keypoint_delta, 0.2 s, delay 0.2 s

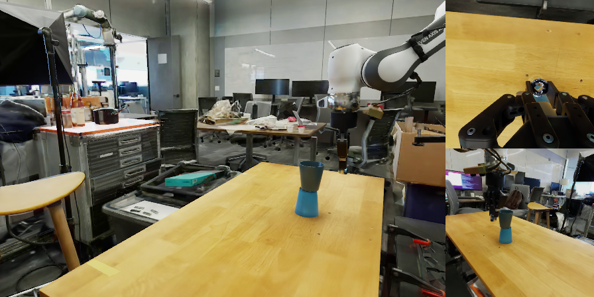R 374 226 851, 8 100 0, -44 4 -89, 27. Camera 400, 0 21 98, 100 0 0

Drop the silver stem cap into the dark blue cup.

R421451517467502474491498522
